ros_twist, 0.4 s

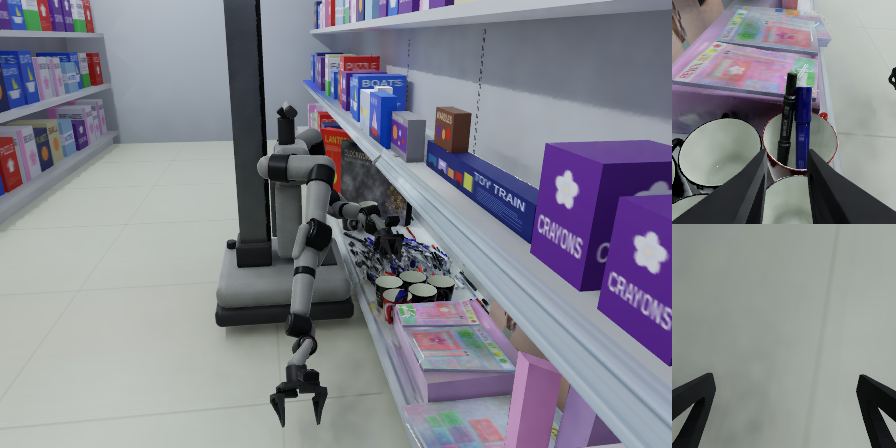R 17 -779 -47, 3 -76 -65, -95 -21 21, 89. L 363 -320 172, 7 -95 -31, -100 -9 3, 25. Base. Camera -27 -1803 850, 12 93 -34, 99 -13 0

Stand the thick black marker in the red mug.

right_twist: {linear: {x: 0.000, y: 0.000, z: 0.000}, angular: {x: 0.00, y: 0.00, z: 0.00}}
right_gripper: {position: 0.089}
left_twist: {linear: {x: 0.003, y: 0.001, z: 0.006}, angular: {x: 0.00, y: -0.01, z: 0.01}}
left_gripper: {position: 0.026}
cmd_vel: {linear: {x: 0.000, y: 0.000}, angular: {z: 0.000}}
